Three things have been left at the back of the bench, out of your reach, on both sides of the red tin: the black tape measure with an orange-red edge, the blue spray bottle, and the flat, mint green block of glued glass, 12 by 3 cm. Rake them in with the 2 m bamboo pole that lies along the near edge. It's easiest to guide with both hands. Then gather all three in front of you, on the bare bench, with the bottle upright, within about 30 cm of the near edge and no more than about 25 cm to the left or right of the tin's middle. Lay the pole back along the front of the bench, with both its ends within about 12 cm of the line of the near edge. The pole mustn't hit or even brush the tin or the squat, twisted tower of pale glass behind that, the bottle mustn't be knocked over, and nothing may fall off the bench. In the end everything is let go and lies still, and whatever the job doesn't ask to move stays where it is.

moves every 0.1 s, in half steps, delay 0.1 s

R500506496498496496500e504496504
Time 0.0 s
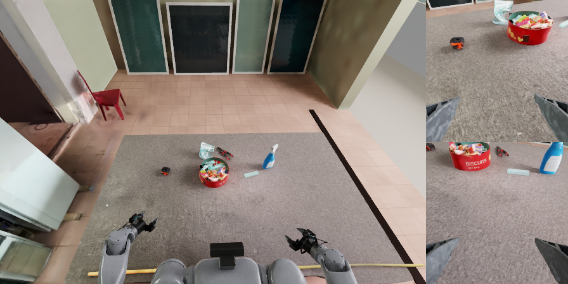C547 R615783347466560573590499543082e618713232 L417783366530558576593499464083e415739242

R499526488493486487500e514486515
R499550476485474475500e527474529
R500572462479462468500e539466544
R499586448474450463500e544460558
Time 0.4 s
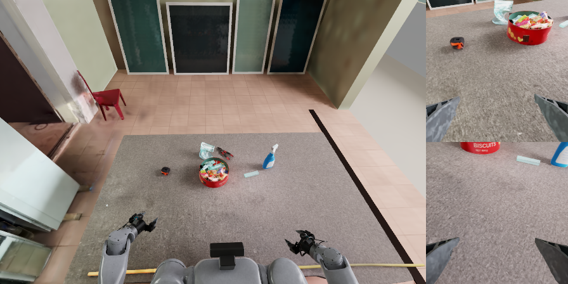C547 R615791343465569563583491555082e622710236 L417783366530558576593499464083e415739242

R501594438470442459500e548462571
R503596429468434459500e547466582
R504594425468430465500e543476586
R506586425471432471500e535486587
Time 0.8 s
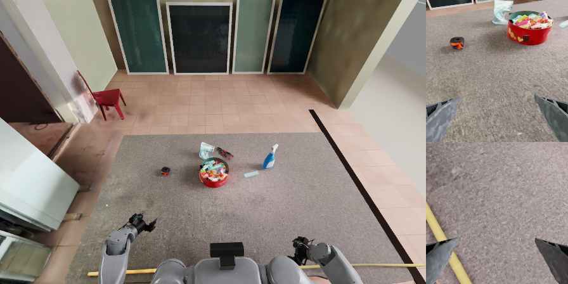C547 R617810330469590532547485587082e631704249 L417783366530558576593499464083e415739242

R509576431473438475500e528492579
R506562439478446482500e521500568
R503544455483458488500e514504553
R503526472489476493500e508504533
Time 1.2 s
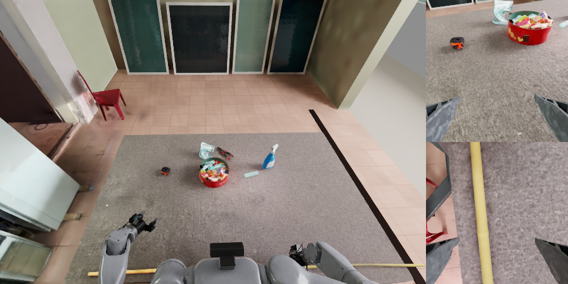C547 R619824317478597504505497600082e636702263 L417783366530558576593499464083e415739242

R499512490496490498500e503502514
R500504496
hold
hold
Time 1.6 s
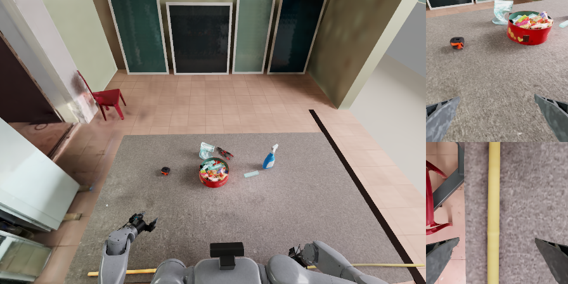C547 R619826314479598500497500600082e637703267 L417783366530558576593499464083e415739242

hold
L508502497498502502500
L515506494498504502500
L537514486497510506500
L554520480495516509500
L566522477493518509500
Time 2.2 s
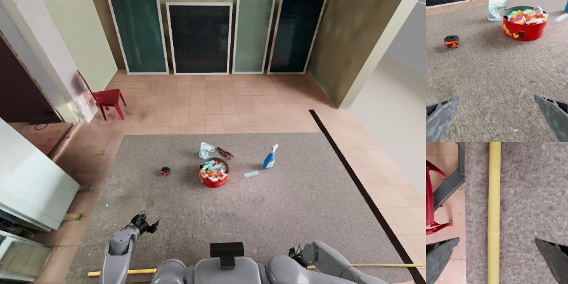C547 R619826314479598500497500600082e637703267 L422785365531561573592501460083e415739241

L566524475493518509500
L564522475493518509500
L564522475493518509500
L568524475491518511500
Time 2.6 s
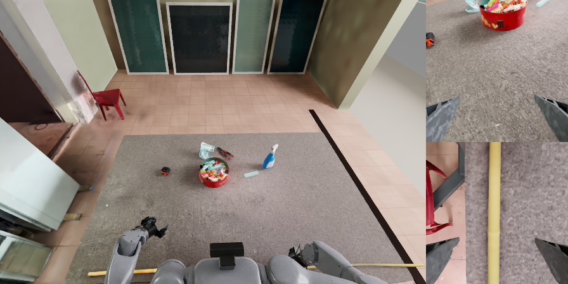C547 R619826314479598499497500600082e637703267 L435789360536566566586505449083e414736241

L568526475491520511500
L570522475493520509500
L568524473493518509500
L570524473493520511500
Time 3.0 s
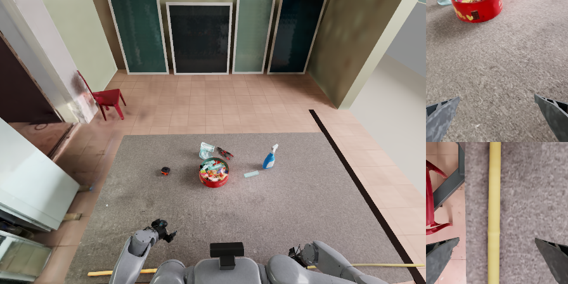C547 R619826314479598499497500600082e637703267 L450795354538573557577509436083e411733243

L568524473491520511500
L570522475493520509500
L568522477493520509500
L568522475493520511500
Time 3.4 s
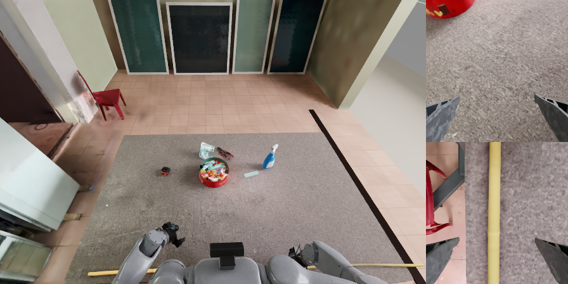C547 R619826314479598499497500600082e637703267 L462799350540578548568510428083e408731249

L568520477493520511500
L570520475493520509500
L568520477493520511500
L568520477493520511500
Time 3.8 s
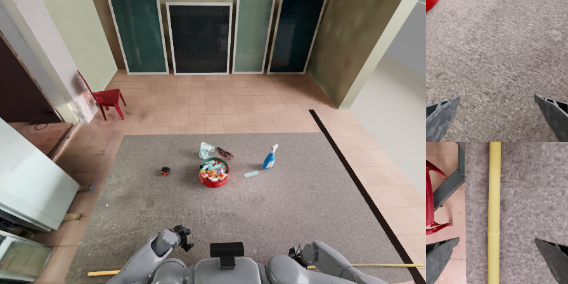C547 R619826314479598499497500600082e637703267 L475804344539584538557510419083e404732260

L568516481495520509500
L545506491498512502500
L545506491498512502500
L554518480495516509500e521546546
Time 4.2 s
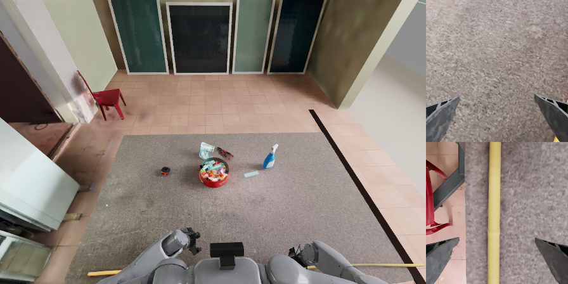C547 R619826314479598499497500600082e637703267 L486808340538588530547510412083e406739270

L572518476495518509500
L570518479495518509500
L568518477495518509500
L554524478495518515500e514450671
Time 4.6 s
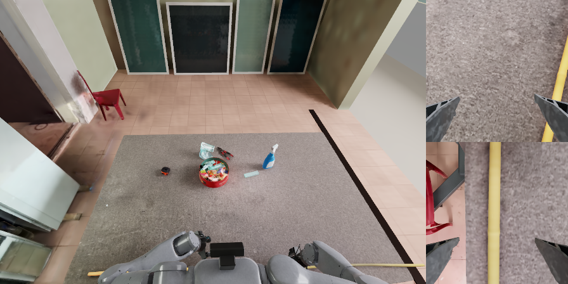C547 R619826314479598499497500600082e637703267 L500811335538590522537507407083e409744285

L555528472496520517500e537462663
L559526470496522517500e558478647
L560522474497522514500
L562520473499518508500
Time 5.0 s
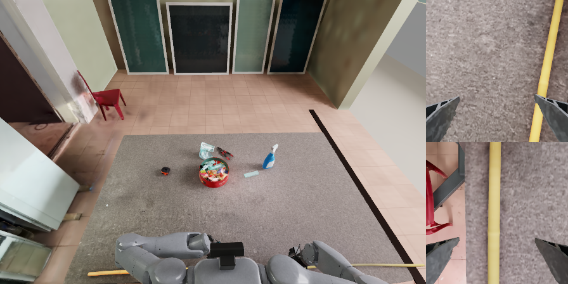C547 R619826314479598499497500600082e637703267 L511817328531594514525505403083e416739312

L563520467497516506500
L563520463495514509500e582508570
L563520467497516508500e587508563
L559518470499516506500
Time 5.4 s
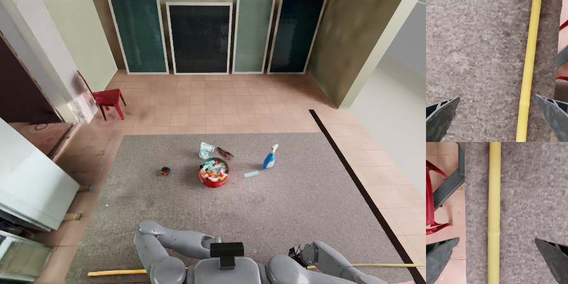C547 R619826314479598499497500600082e637703267 L523821321526596507515503401083e431741326

L549516473496512504500
L536512478496508502500e555496530
L528510483498506504500e549488529
L525508489500506504500
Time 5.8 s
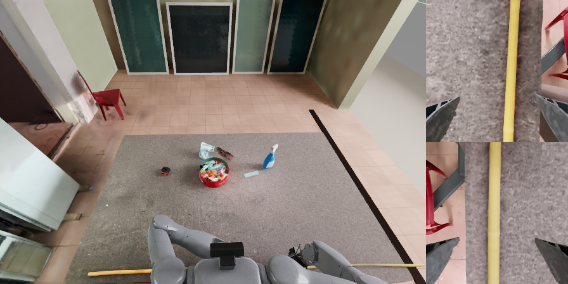C547 R619826314479598499497500600082e637703267 L532824316524597503508501400083e444743333

L525506487500506502500
L519506488498504502500e539480524
L515506488498504502500e539470528
L510504501502506502500
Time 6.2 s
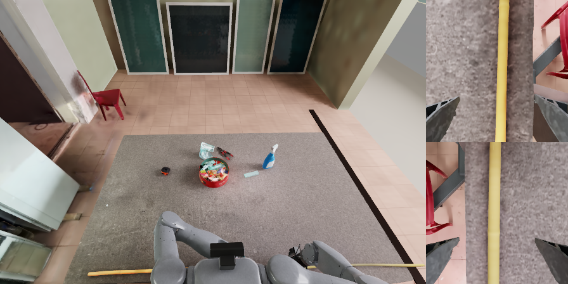C547 R619826314479598499497500600082e637703267 L537825313522597501505500400083e452741337

L506504499
L506502497e526472519
L508502495498502502500e537464524
L508504499
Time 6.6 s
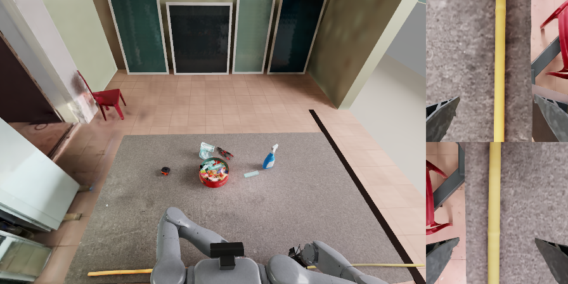C547 R619826314479598499497500600082e637703267 L538826312522598500504500400083e456737340

L510504499
L506502497e521480510
Le517480510
L498500504
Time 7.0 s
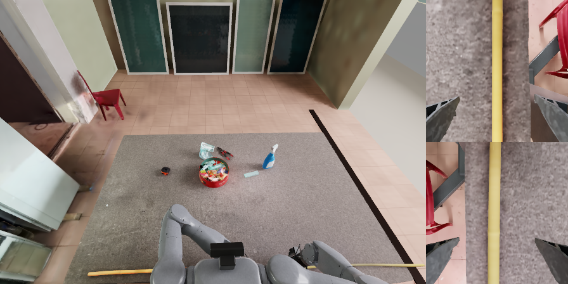C547 R619826314479598499497500600082e637703267 L540826312521598500502500400083e461734343

hold
hold
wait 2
R500504500500500500469 L500504500500500500467
R500506500500500500469 L500508498500500500467
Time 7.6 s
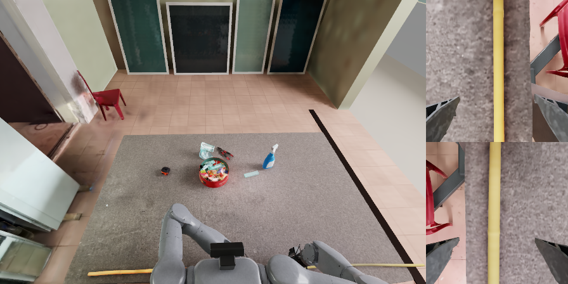C547 R619826314479598499497500600075e637703267 L540826312521598500502500400076e462732343

R502508500500500500482 L500508498500502500481e523476510
R504506500 L500506496e528468513
R504506498 L496506504
R504508498 L498508500
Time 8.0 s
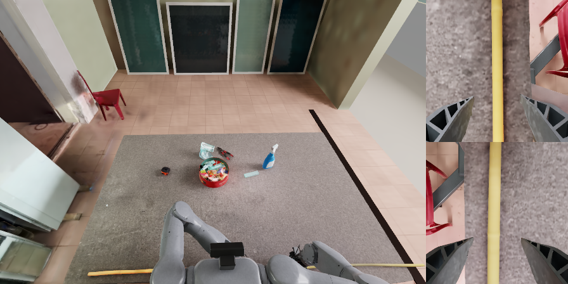C547 R618828314479598500497500600051e637703268 L540828312521598500502500400051e465729345

R504510498 L500508500
R502510498 L500508496e517488504
R502506498 L500506496e519482506
R502506498 L498504500
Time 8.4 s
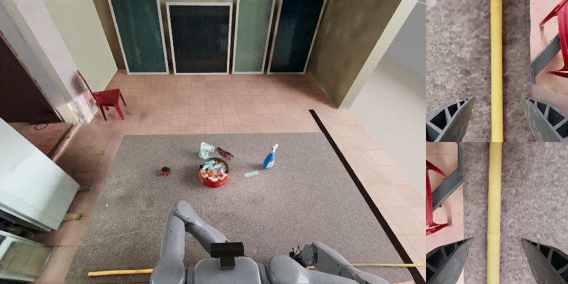C547 R618829314479598500496500600051e637704269 L540829312521598500502500400051e466728345

R504510498 L500506500
R504510498 L500508498
R504510498 L500510498
R502506498 L500506498
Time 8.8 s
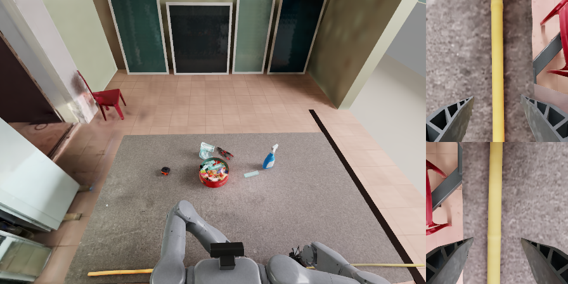C547 R619831314479598500496500600051e637704270 L540831312521598500502500400051e468728345

R502506498 L500506498
R502508498 L500508498e510496501
R504510498 L500510498e512496501
R504510498 L498508500
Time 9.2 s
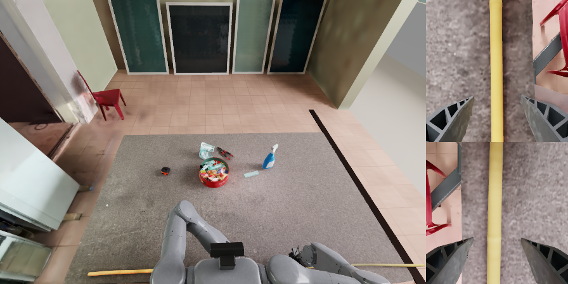C547 R618832314479598500496500600051e637705271 L540832312521598500502500400051e469728345

R504510498 L500506500
R504510498 L500508498
R504510498 L500508498
R502508500 L500508498
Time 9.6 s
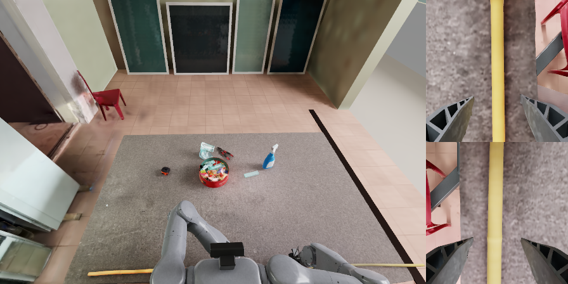C547 R619834314479598500496500600051e638705272 L540833312521598500502500400051e469728345

R502508500 L500508498
R504508500 L500508496
R504510498 L500508498
R504510498 L502508498
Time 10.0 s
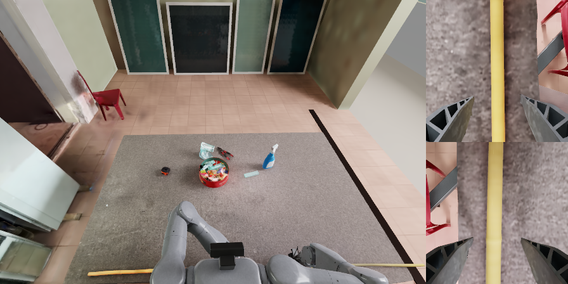C547 R619835314479598500496500600051e638706274 L540835312521598500502500400051e470729345

R502508498 L500508498
R502508498 L500508498
R500500500 L500500500
R500500500 L500500500
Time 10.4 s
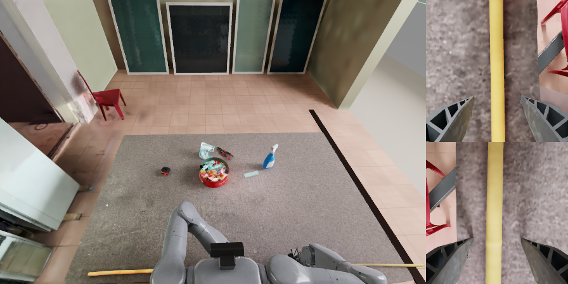C547 R618836314479598500497500600051e638706275 L540835312521598500501500400050e470729345

hold
hold
hold
R502500500500500500460 L500500496500500500460
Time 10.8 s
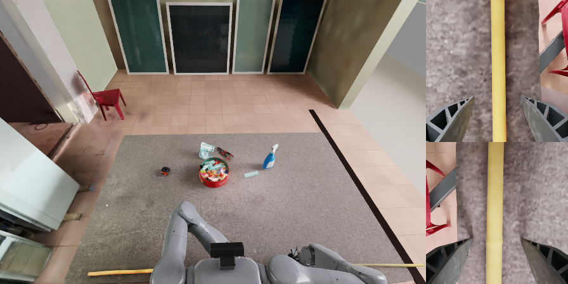C547 R618836314479598499497500600051e638706275 L540835312521598501502500400050e470729345

R506500499500500500460 L500500496500500500460
R506500499500502500464 L500500496500500500465
R506500501500502500483 L500500498500500500484
R504500502502502500487 L500500498500500500487
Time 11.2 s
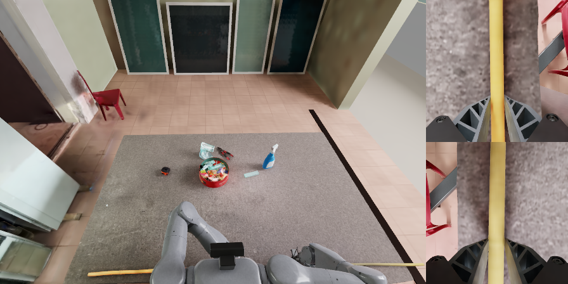C547 R618836313478598499497500600014e638706275 L540835312521598501502500400014e470729345

R504500502502500498487 L500500498500500500487
R504500500500500498487 L500500498498500500487
R504500500
R504500502
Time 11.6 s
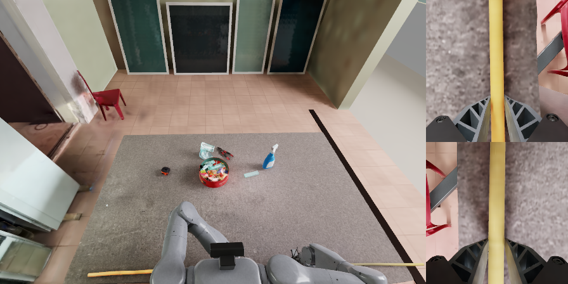C547 R618836313479598499497500600014e638706274 L540835312521598500502500400014e470729345

R504500502
R504500502
R504500502
hold
R502496502 L498494500
R502492502 L498490500
R500480504 L497480506
R499470506500502500490 L495470513500502502490
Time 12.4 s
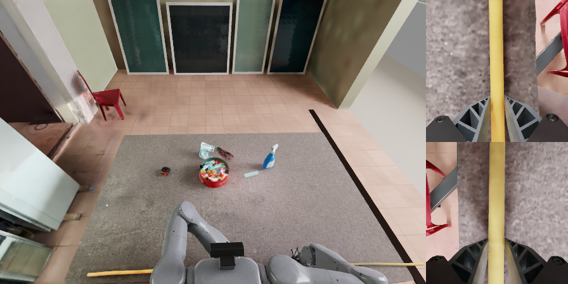C547 R619834314479598499497500600014e638706273 L540834312521598500502499400014e469728345

R495458511502508502490 L493456529502508502490
R493448511502512502490 L490446541502510502490
R495460513502510502490 L490458541502508502490
R495478511502508500490 L493476533502508502490
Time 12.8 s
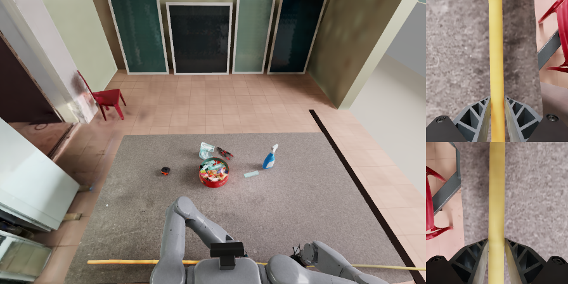C547 R618826315478598500502500600014e637703267 L539825317520598499496500400014e467720347

R495486507500508500490 L493486527500508502490
R495484507500508500490 L493486527500506502490e507456505
R495484507500508502490 L493484529500506502490e508454503
R492486505500506502490 L491486527502508502490
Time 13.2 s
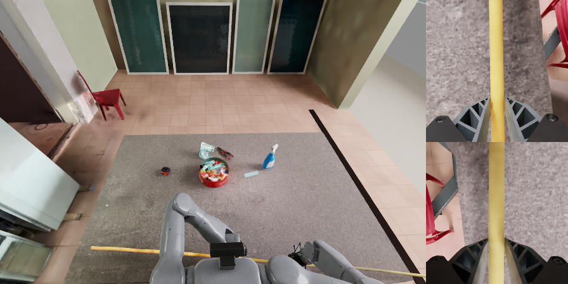C547 R617823316478597502509500600014e636702264 L539820323520598497491499400014e467712348

R493490507502506500490 L491492529502508502490
R491492507502508500490 L491496529502508502490
R491492507500508502490 L491496531502506502490
R490494505500508502490 L491496531500508502490e508468499
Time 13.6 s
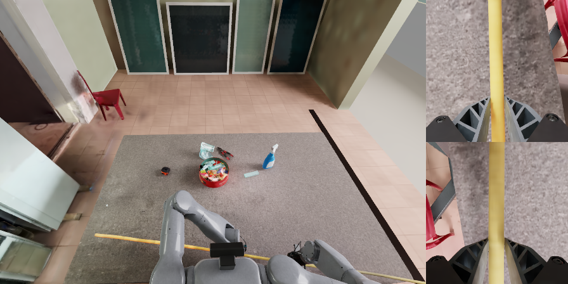C547 R616821317477597503514500599014e636702263 L538819328519598497485500401014e467706348

R491494507500508500490 L491496533500508502490e510468499
R490494505500508500490 L491496531502506502490
R490496505500508500490 L493498531502506502490
R490498505500508502490 L493500533502508502490
